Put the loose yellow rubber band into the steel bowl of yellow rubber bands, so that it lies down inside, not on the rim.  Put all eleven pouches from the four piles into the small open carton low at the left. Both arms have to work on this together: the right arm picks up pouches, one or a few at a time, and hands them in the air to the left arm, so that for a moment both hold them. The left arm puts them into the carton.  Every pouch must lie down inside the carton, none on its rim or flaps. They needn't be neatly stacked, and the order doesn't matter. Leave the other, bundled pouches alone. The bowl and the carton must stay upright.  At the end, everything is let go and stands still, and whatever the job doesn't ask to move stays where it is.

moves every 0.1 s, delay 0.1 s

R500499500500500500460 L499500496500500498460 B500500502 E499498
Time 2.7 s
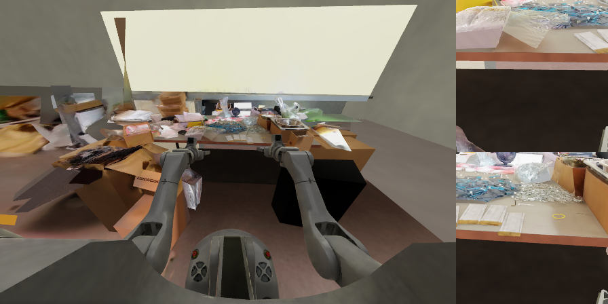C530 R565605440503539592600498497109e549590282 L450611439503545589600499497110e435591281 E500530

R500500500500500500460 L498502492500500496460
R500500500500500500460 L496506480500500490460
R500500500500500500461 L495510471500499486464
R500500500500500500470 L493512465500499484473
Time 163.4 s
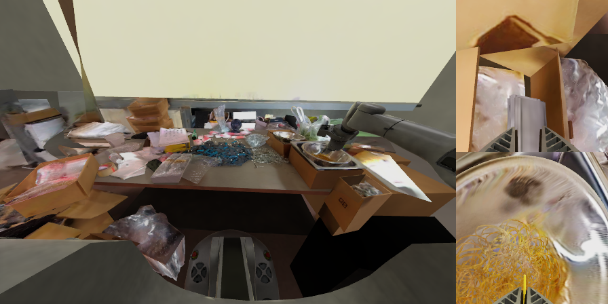C531 R649603419523582553557444561001e618550293 L357652306459583539525469592018e389540197 E500530

R502516508
R501515506
R500509504500499499522
R499505501500499499522
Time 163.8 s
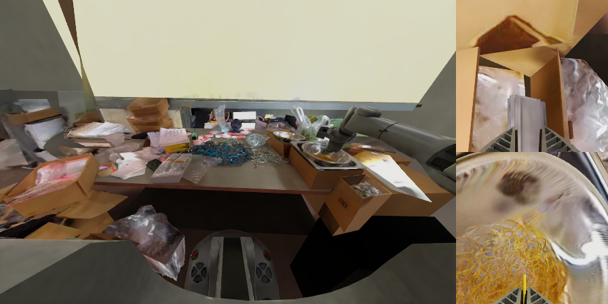C531 R650606421523581553556444561011e617551294 L357652306459583539525469592018e389540197 E500530

R499505499499500500512
R499505499
R499504500
R499503500
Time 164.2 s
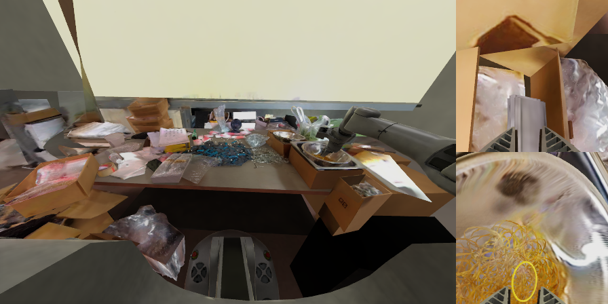C531 R649607421523582553557445561022e617551294 L357652306459583539525469592018e389540197 E500530

hold
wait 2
R499496497
R498490495
R498481491
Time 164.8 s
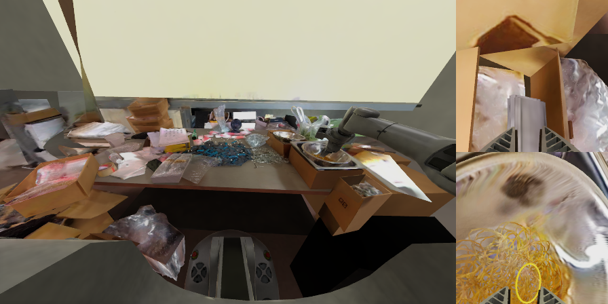C531 R648605420523582552556445562022e618550293 L357652306459583539525469592018e389540197 E500530

R498474489
R498469489
R498466490
R497461490e512479492
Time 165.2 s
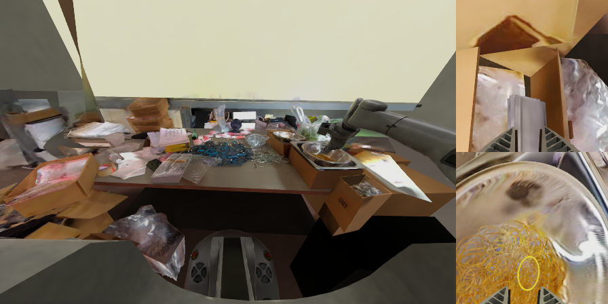C531 R646596415523583552556446562022e621546291 L357652306459583539525469592018e389540197 E500530

R497458490e512476493
R499463493
R500474496
R501490497
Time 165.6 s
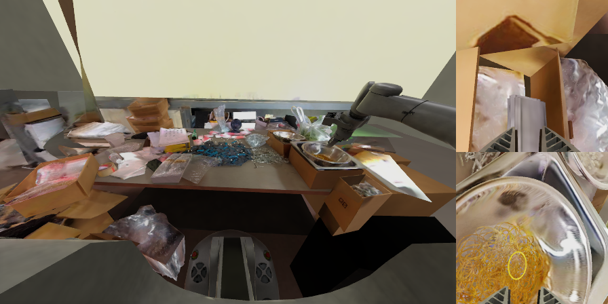C531 R645584412523582552556445562022e624540289 L357652306459583539525469592018e389540197 E500530

R501496499
hold
hold
hold
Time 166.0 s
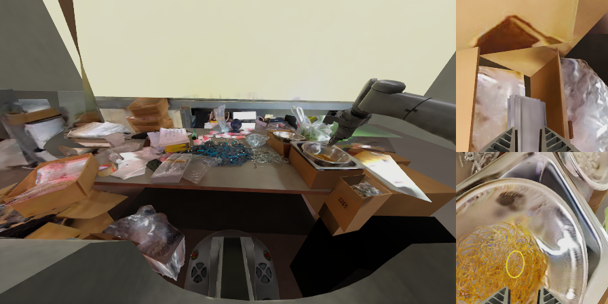C531 R645583412523582552556445562022e624540289 L357652306459583539525469592018e389540197 E500530

hold
hold
hold
hold
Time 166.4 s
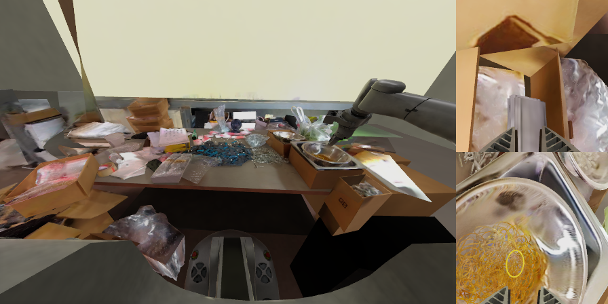C531 R645583412523582552556445561022e624540289 L357652306459583539525469592018e389540197 E500530

hold
hold
hold
hold
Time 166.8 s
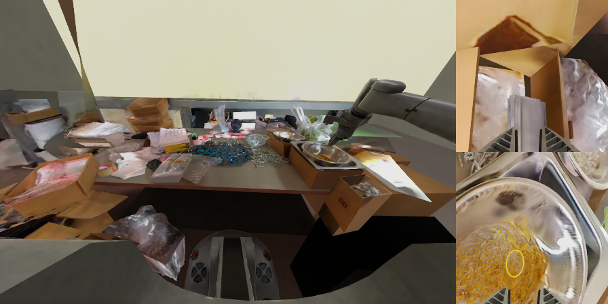C531 R645583412523582552556445561022e624540289 L357652306459583539525469592018e389540197 E500530

hold
hold
hold
hold
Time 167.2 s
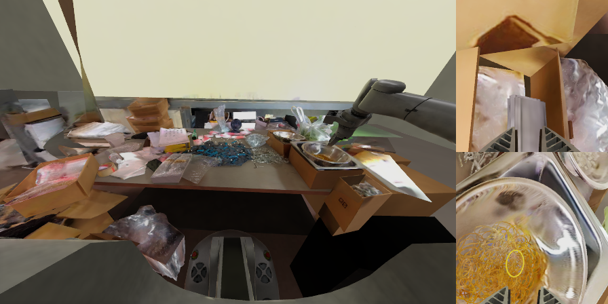C531 R645583412523582552556445561022e624540289 L357652306459583539525469592018e389540197 E500530

done
